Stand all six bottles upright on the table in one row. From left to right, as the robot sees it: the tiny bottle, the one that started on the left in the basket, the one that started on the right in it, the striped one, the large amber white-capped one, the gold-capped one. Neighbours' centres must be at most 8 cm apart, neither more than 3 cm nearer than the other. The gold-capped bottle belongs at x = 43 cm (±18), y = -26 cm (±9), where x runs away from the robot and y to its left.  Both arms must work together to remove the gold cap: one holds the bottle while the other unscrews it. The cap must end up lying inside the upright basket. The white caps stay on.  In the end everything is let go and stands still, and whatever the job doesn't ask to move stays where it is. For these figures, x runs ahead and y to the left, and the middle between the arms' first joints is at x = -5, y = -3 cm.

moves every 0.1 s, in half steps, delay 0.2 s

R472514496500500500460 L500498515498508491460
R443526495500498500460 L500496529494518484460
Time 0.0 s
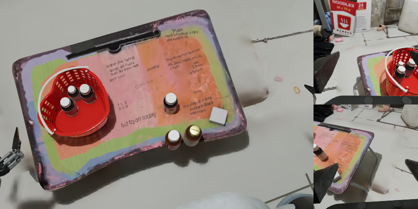C575 R590734332445557561575503566102e632704197 L397734297495529596600500505102e433742148

R402544488499492498460e510470503 L494494552489528478460e358454542
R380556484497490495473e522456517 L494494569485534473472e325426558
R364566473494482492486 L498514574473534478484
R364562475494478490494 L508526577468534481493
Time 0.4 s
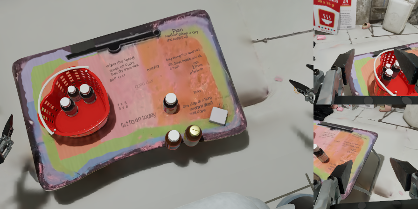C575 R575743332445559560574501567053e634702200 L400732307520534592597483485052e413733156

R365560480495474488500e552464605 L534554559461524491500e362344578
R365558480495472488500e555454640 L547582540455510504500e390324576
R364554475492468485500 L565590522455500515500
R361544477490464483500 L561582513457490521500
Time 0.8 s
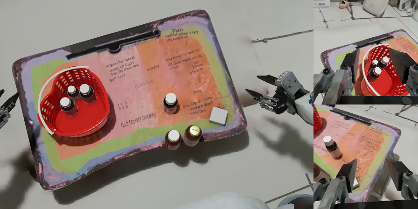C575 R548755329442565549562497578048e642695221 L407741320537554575592469476045e385709172

R360524482491460479500 L562566509460484524500
R363516485492458477500e461424757 L558566510457476530500e464434623
R383510458495452474500 L552570506453468537500e468442649
R402512427491448471500 L551574502447464542500e472454677
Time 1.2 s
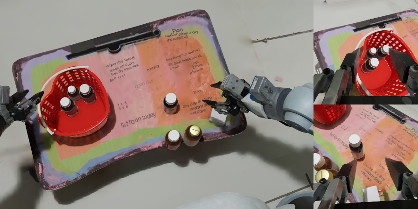C575 R519761325441576527538496592048e642685262 L415751323529569567595472487045e376695186

R437510404491450473500 L549570495446464545500e483456692
R467508400495454474500 L541558488450468546500e494456695
R487506420495468480500 L525540486460474541500e505458665
R494504446497478487500 L515524490471482531500e513466628
